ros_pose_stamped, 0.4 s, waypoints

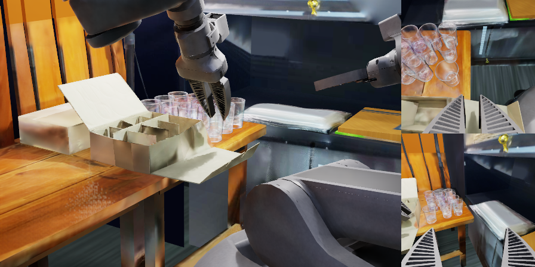R 335 -258 160, 93 0 -37, 0 -100 0, 119. L 485 -40 94, 20 -46 -86, -94 -35 -3, 25. Camera -563 816 448, 76 -59 -29, -61 -79 1
right_pose: {position: {x: 0.3346, y: -0.2576, z: 0.1595}, orientation: {x: 0.829, y: 0.003, z: 0.559, w: 0.001}}
right_gripper: {position: 0.1189}
left_pose: {position: {x: 0.4848, y: -0.0403, z: 0.0939}, orientation: {x: 0.790, y: -0.556, z: 0.222, w: 0.135}}
left_gripper: {position: 0.0246}

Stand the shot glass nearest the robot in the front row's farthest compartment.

right_gripper: {position: 0.1186}
left_pose: {position: {x: 0.5310, y: -0.0803, z: 0.1042}, orientation: {x: 0.794, y: -0.573, z: 0.190, w: 0.077}}
left_gripper: {position: 0.0239}
